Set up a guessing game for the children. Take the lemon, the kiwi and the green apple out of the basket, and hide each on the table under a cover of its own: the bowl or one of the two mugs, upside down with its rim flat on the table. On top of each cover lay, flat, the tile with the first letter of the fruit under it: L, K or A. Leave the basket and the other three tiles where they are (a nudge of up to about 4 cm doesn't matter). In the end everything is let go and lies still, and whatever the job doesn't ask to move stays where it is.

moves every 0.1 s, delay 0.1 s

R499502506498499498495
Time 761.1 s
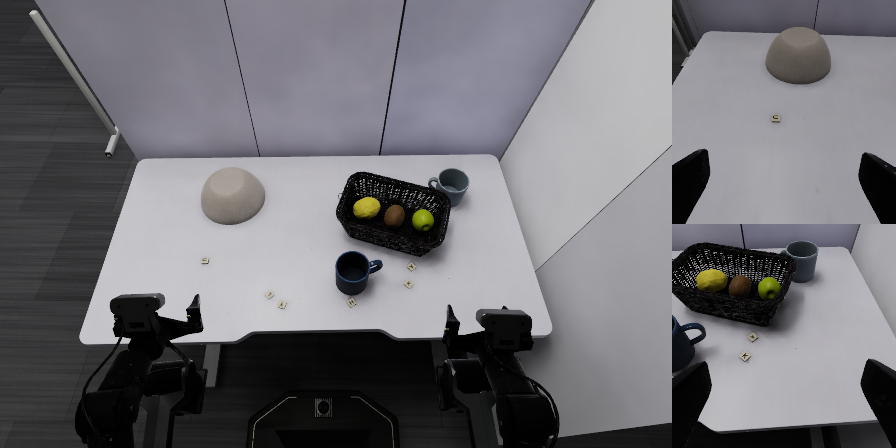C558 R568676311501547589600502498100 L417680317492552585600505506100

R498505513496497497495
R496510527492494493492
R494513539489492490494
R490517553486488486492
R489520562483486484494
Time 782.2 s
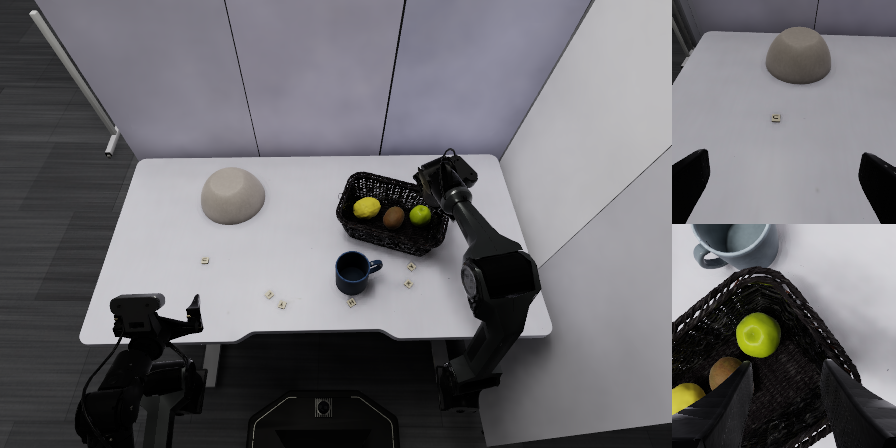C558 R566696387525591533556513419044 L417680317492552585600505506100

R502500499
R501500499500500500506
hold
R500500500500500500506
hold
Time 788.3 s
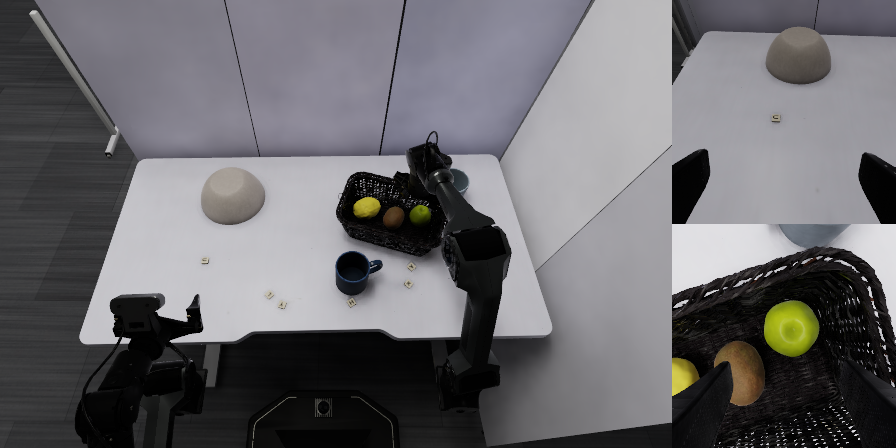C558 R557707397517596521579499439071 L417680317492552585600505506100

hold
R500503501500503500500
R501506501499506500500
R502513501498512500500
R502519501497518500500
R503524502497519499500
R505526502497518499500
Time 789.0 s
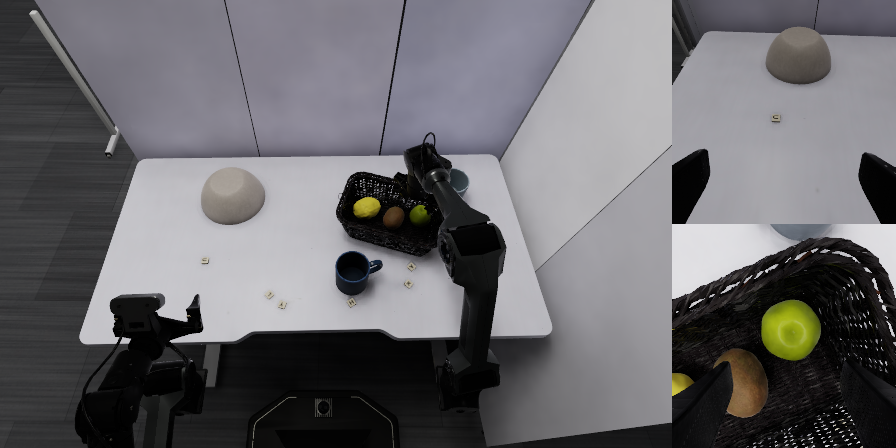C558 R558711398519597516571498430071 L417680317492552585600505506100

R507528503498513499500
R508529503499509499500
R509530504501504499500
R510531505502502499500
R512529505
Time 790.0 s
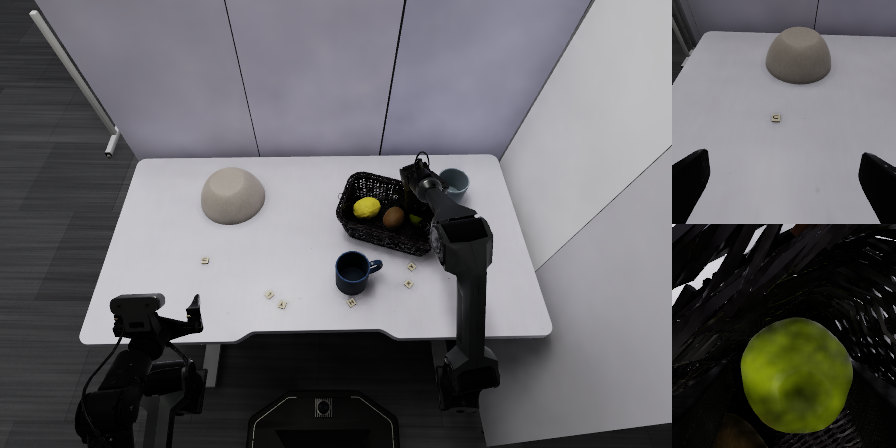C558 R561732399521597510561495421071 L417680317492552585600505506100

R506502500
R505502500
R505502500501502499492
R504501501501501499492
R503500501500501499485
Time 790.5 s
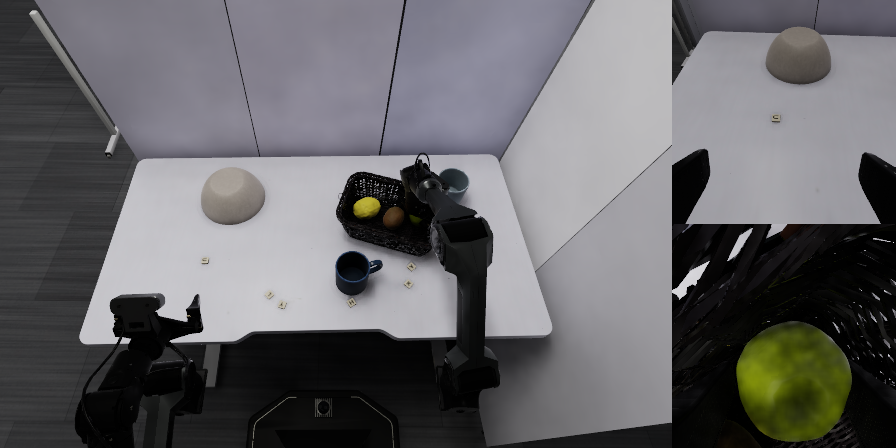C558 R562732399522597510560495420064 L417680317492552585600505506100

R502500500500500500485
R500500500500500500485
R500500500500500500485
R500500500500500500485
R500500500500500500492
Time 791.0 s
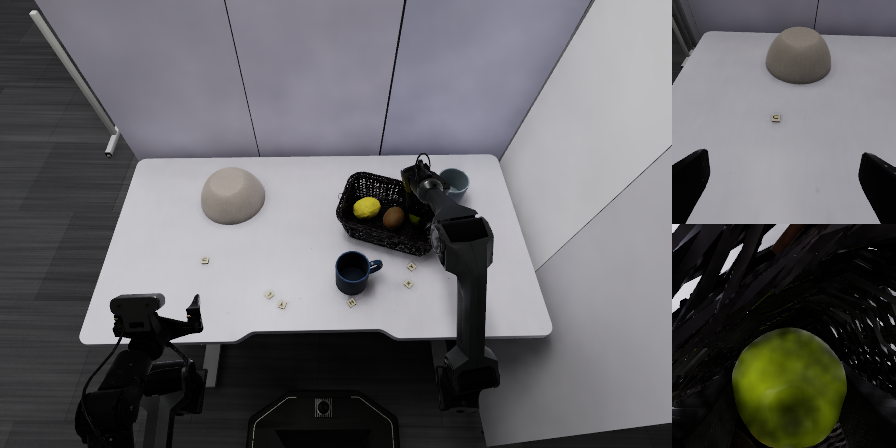C558 R562732399523597510560495420055 L417680317492552585600505506100

R500500500500500500492
R500500500500500500492
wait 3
R500498500
R499497500
R499494499
R498490499
R496486499
R496483499
R495483500
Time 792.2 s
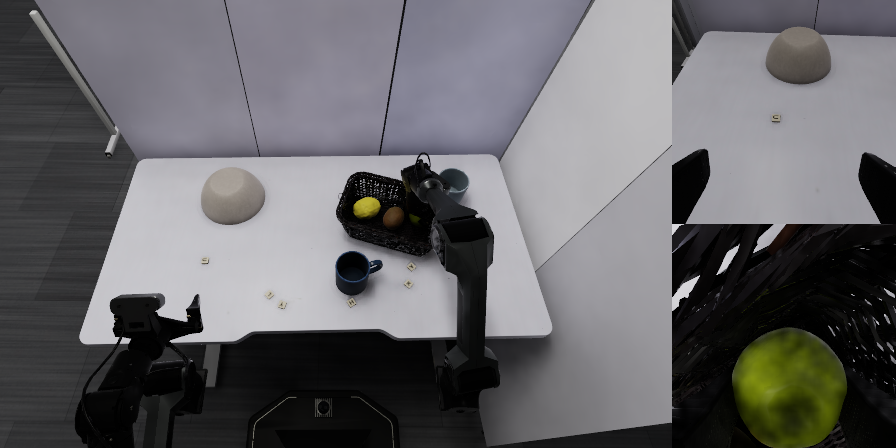C558 R563731399523597510560494420055 L417680317492552585600505506100

R495485500
R495488500
R495491500
R495492500
R495492501
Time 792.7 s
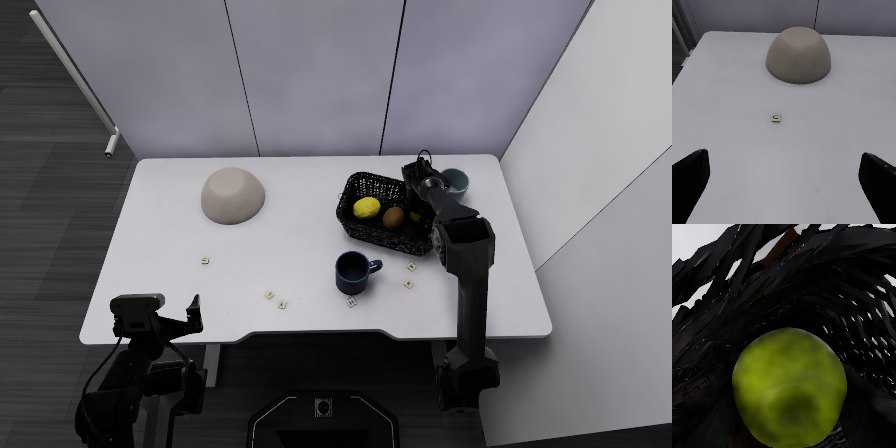C558 R563729399523597510559494420055 L417680317492552585600505506100

R495492501
R496493500
R497496500
R498499500
R499500500
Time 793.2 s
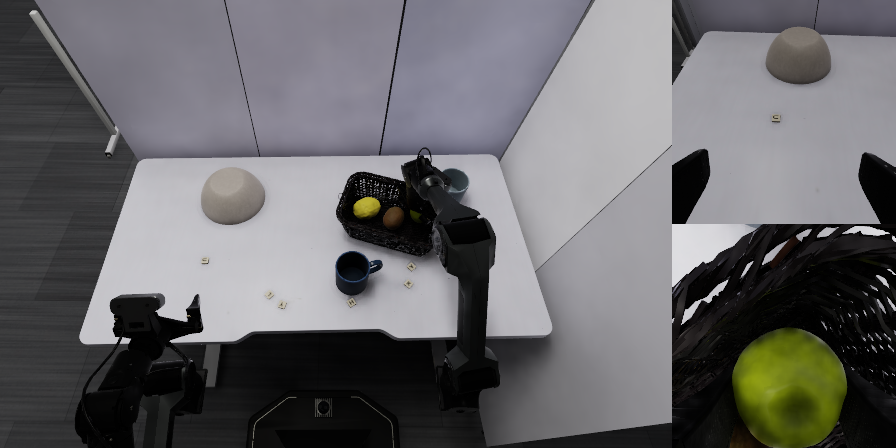C558 R562727399523597511560495420055 L417680317492552585600505506100

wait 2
R499495499
R498489499502499501490
R496476498504499501490
R495466498506498502490
R497457494507499502490
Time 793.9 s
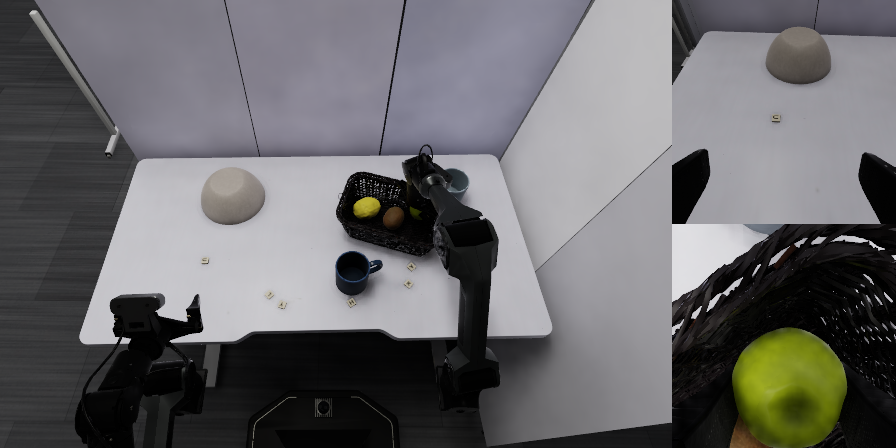C558 R561720400521596516560500420055 L417680317492552585600505506100

R500452490508500502490
R510455481506504502490
R518461474505508502490
R531476461501515501490
R542488453498520501490
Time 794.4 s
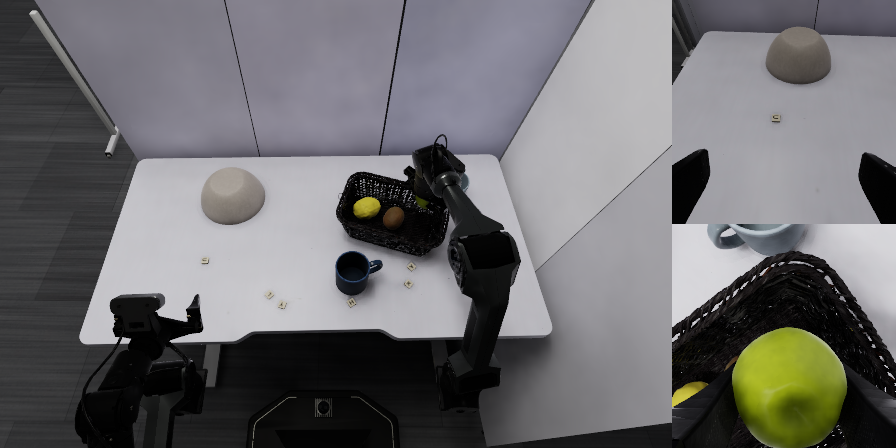C558 R563700392520595524556510418055 L417680317492552585600505506100

R546505445495524501490
R546516441493525500490
R540528440491525500490
R536535442491524500490
R529542449494521500490
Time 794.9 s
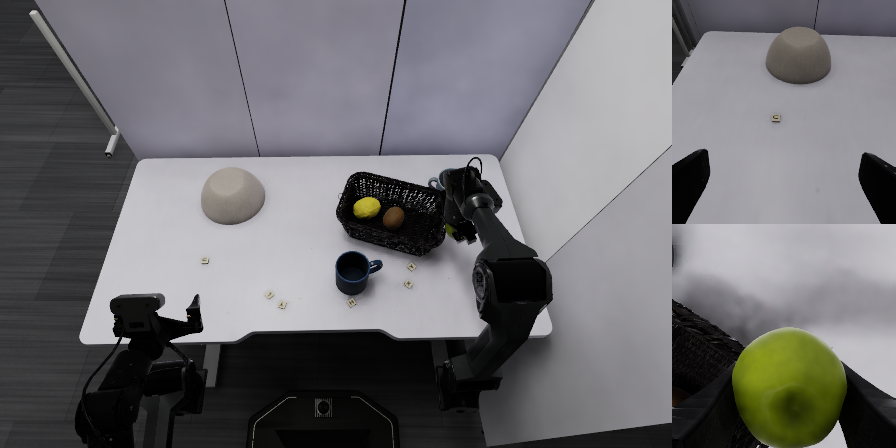C558 R580706366524597506526499403055 L417680317492552585600505506100

R525546455496519499490
R518548467498514499490
R515548475499510499490
R510543487500506499490
R507540493500503499490
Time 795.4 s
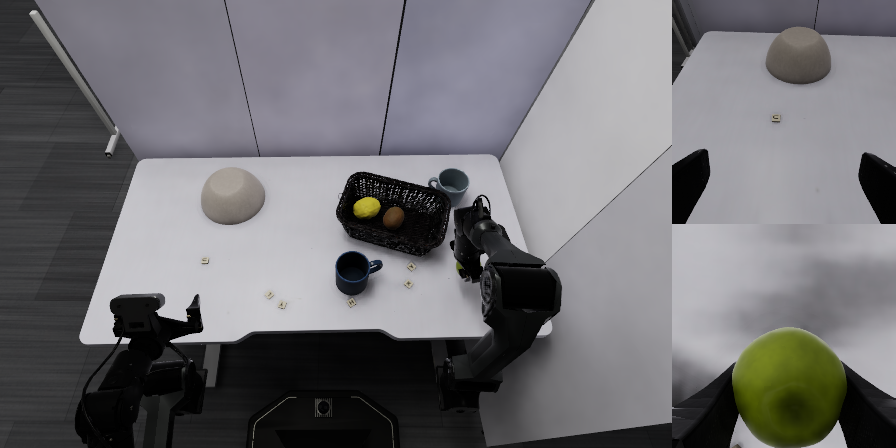C558 R586722352524597497508495400055 L417680317492552585600505506100

R505531498
R504524498
R504517498
R504513497
R504510497
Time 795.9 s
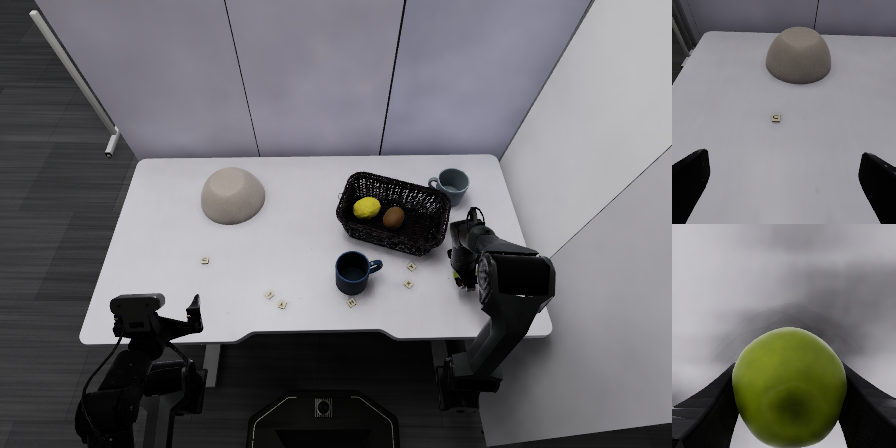C558 R587731352525597498507496400055 L417680317492552585600505506100

R504508496
R504506496
R504506496
R504506496498501499525
R503506496498501499525
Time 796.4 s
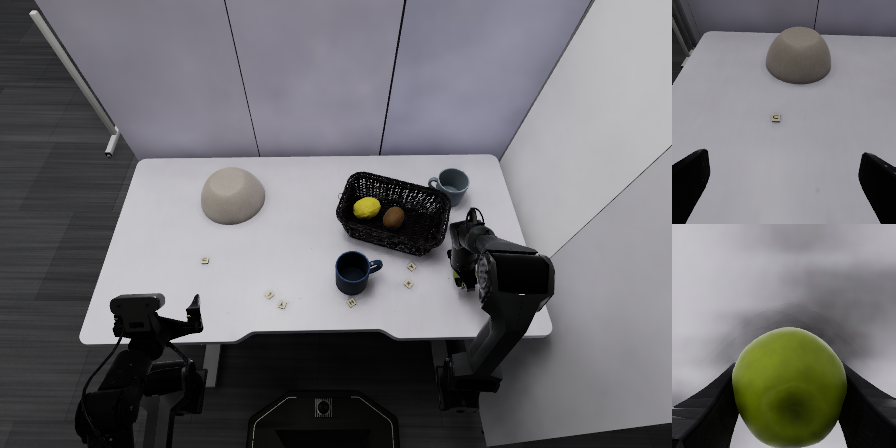C558 R587732352525597498506496400063 L417680317492552585600505506100

R503505496499501500516
R502503498
R501502499
hold
hold
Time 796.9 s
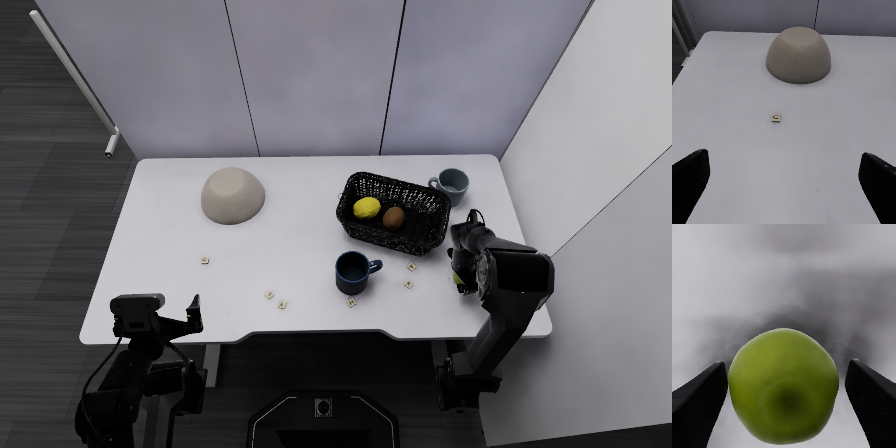C558 R588733351525597497505495400078 L417680317492552585600505506100

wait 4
R498494500 L501498507499501500500
R497489500 L502497514
R495476501 L505493529498504500500
R493464502501498500500 L508490541497506499500
R493453502503494499509 L513487556497508499500
R492447501504489499509 L514485564497509498500
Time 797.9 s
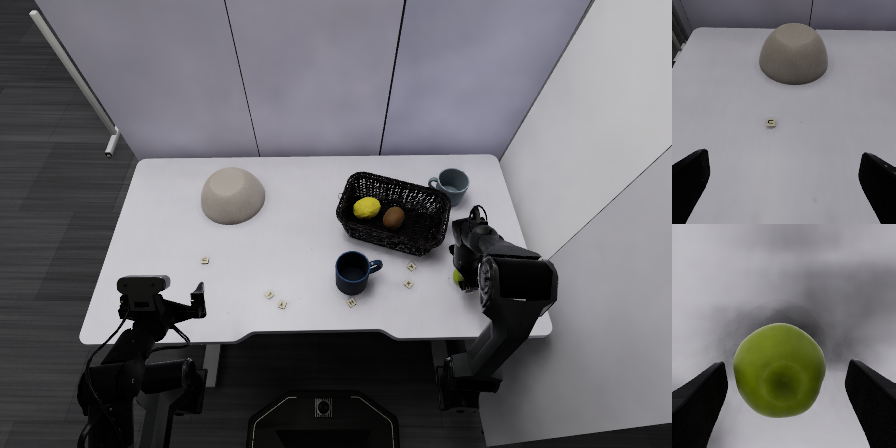C558 R588725351526597498507496400082 L419679329497558582600505500100

R494462501503491499500 L512486548499506499500
R495465500505486498506 L518488550499505500500
R497463499507480496506 L522491556497505500500
R498461497509472494508 L531494563497507500500
R500464495509469492506 L539496563497510500500
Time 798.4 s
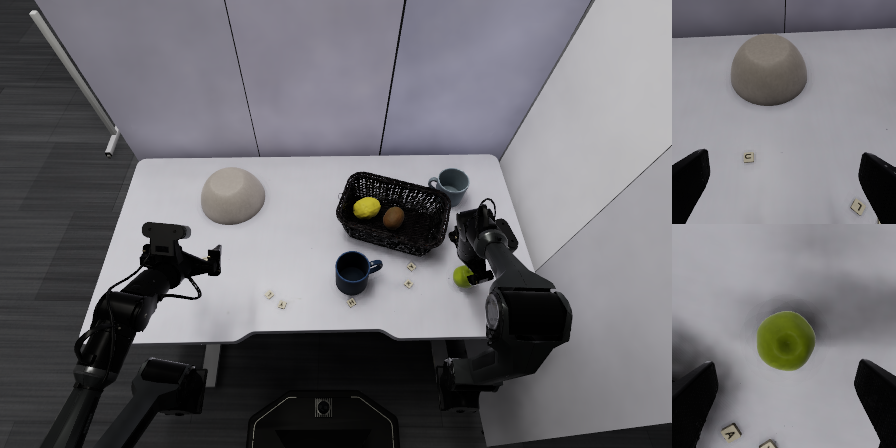C558 R586708352528595513529505404093 L427677352506563577599504489100

R500470494509467490506 L550501555496512500500
R499473495510467489500 L556504548496512501500
R498478496511467487500 L563509536496512501500
R498481497512468486500 L566513526496512500500
R498486497511471487500 L569514514496512500500
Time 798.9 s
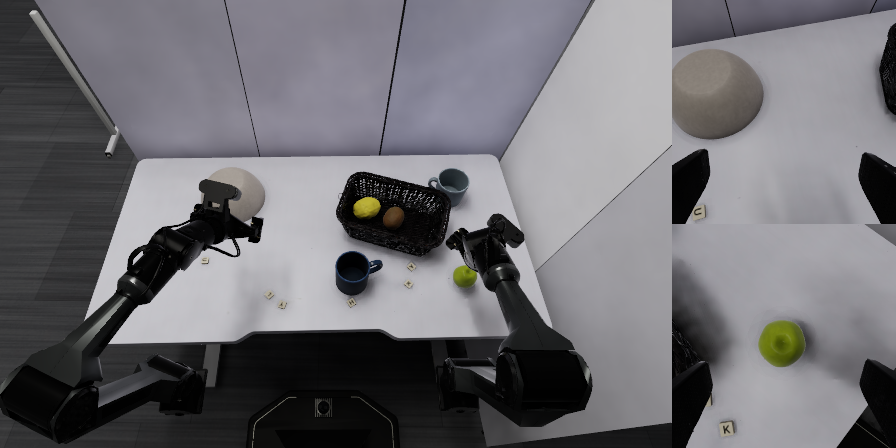C558 R585699348531588537567507426098 L451681370517570569596505471100

R497489498510474488500 L571517506496512500500
R497492500508480490500 L571519497497511501500
R497494501506485492500 L571521491497511501500
R497494502504491495500 L569522484497510500500
R497494503503494498500 L568523480497510500500
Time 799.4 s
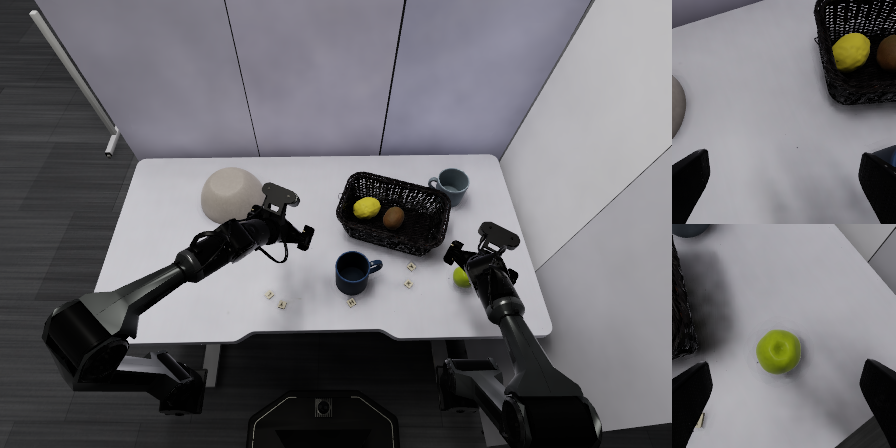C558 R584698346530581551584502446098 L480691368526576560589505455100

R498494503503497499500 L566525476497509500500
R498495503503497499500 L564526473497509500500
R497495502503498500500 L556524474498508500500
R498495502 L549521476498507499500
R499496502 L537515483499505499500
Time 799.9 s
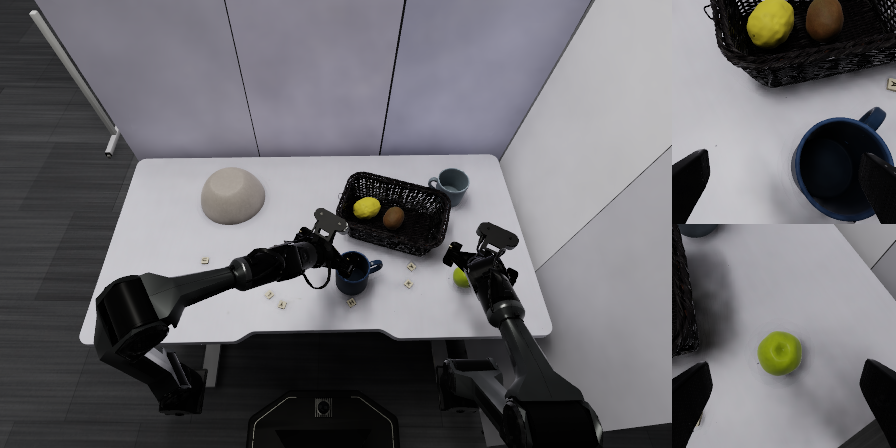C558 R583697347530580553585502448098 L504703356532579553583504444100

R499497502 L528510488499504499500
R499498501 L516504494
L509500497
L505498499
L505498499
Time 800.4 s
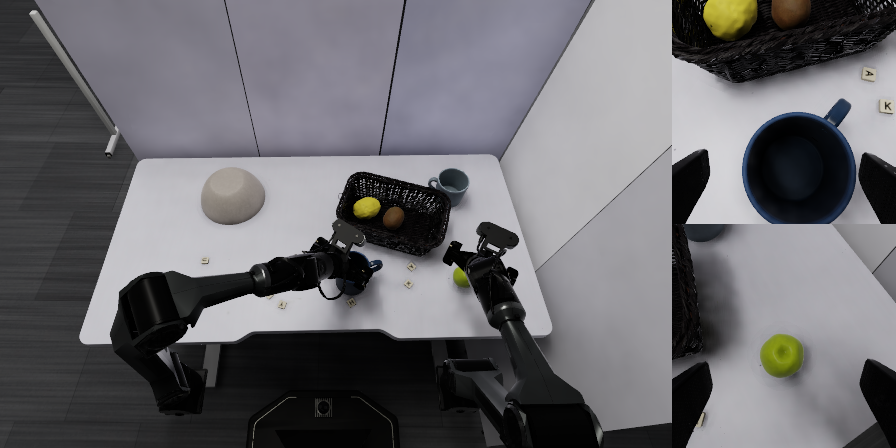C558 R583697347529579554586503449098 L510706353533579551581504441100

L504499499
L504499499
L503499499
L502499500
hold
hold
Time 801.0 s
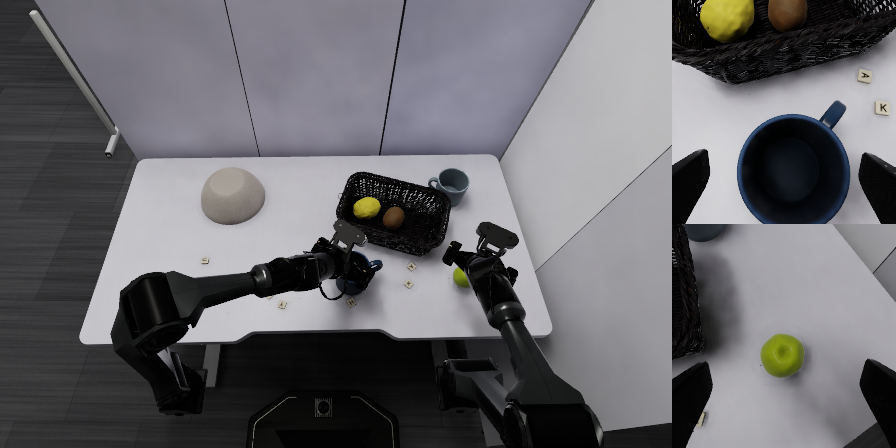C558 R583697347529579554586503449098 L511706353534579551581503441100

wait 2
L501500500499502501500
L502501499498503502500
L503503499496507504500
L502507498494508505500
L500514498494507506500
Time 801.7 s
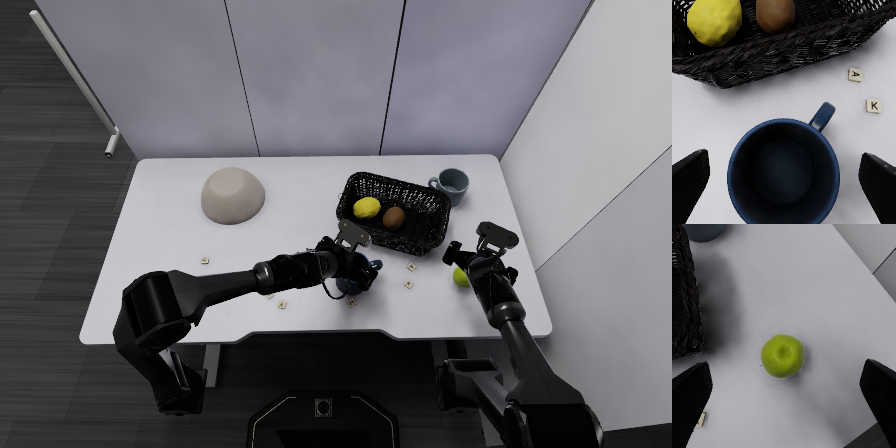C558 R583696347529579554586503449098 L514705353536581546576503435100

L499520498494506505500
L498525498496503504500
L497527500498501502500
L498524500
L497522500
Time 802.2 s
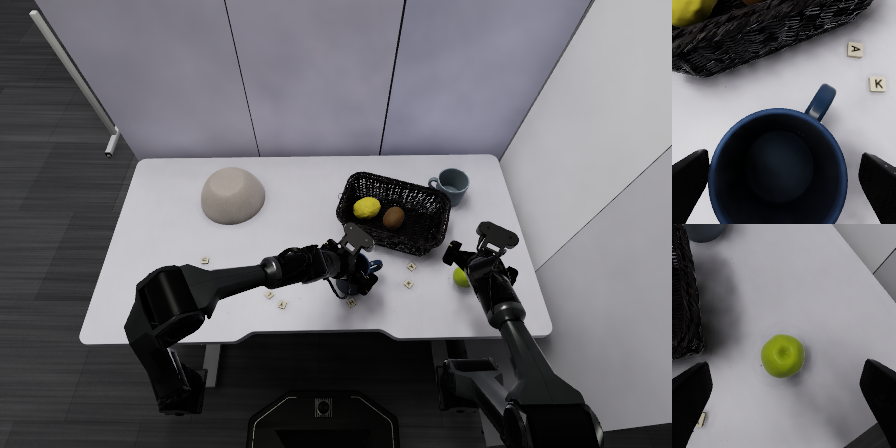C558 R583696347529579554586503449098 L514714352535584541572503431100

L496516500
L496511501
L496507501
L496505500
L496505500
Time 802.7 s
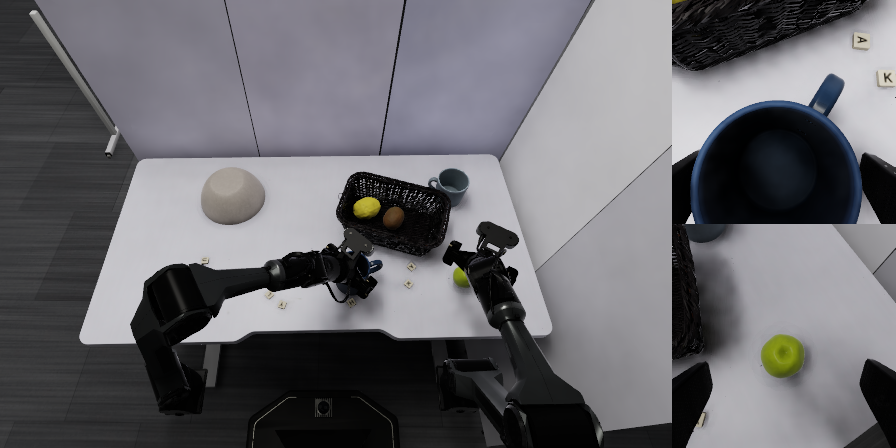C558 R583696347529579554586503449098 L514717352536584541572503431100

L495504500
L495504500
L496503500
L498502500499500501460
L499501500499500500460
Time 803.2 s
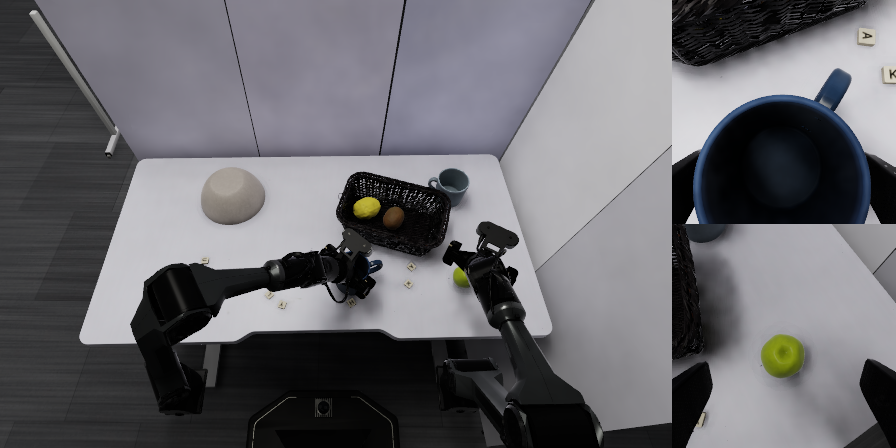C558 R583696347529579554586503449098 L513718352535584541573503432086

L500500500500500500460
L500500500499500500460
L500500499499500500460
hold
hold
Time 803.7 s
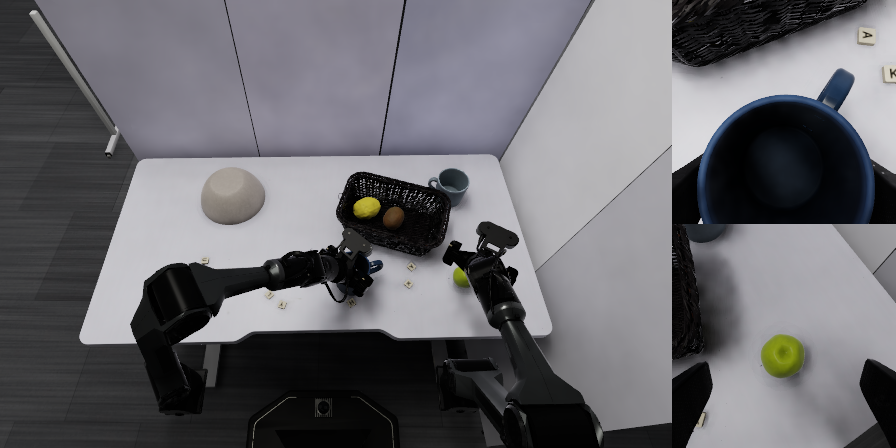C558 R583696347529579554586503449098 L513718352535585540572503431087

hold
hold
R497498501499501503500 L500495499
R494497502499502506500 L500490500
R487493505498503512500 L499479501499498499490
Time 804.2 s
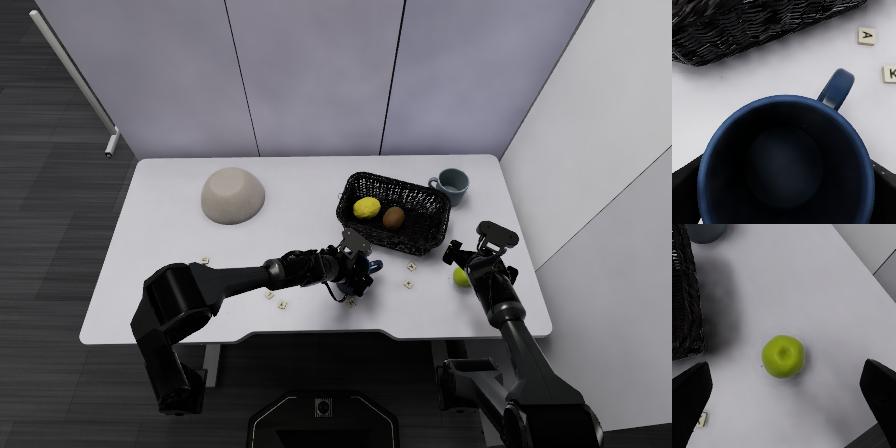C558 R582695348528579554586505449098 L513718352534585540573503431087

R481492506497504518500 L499469502498497498490
R474489509496506524500 L499459505495495494490
R469488510495507529500 L502449509493492489490
R466487511495508532500 L504445514489489483490
R464486512495507533500 L505446517487486479490
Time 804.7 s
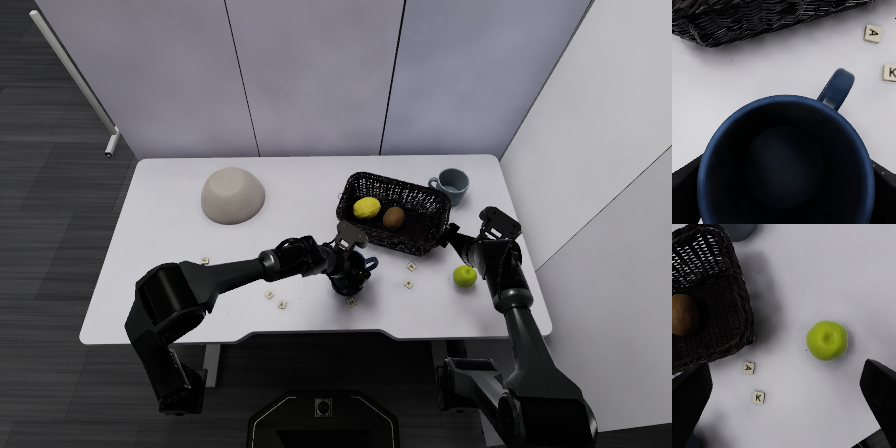C558 R573688352506586551576530442098 L510711353533590530580491440087

R464484512495507533500 L503449517485484478490
R464483513495507533500 L502451517484483478490
R464483513495508534500 L502452517484482477490
R464482513495508534500 L502451517484482477490
R464482514496508534500 L502451517484482477490
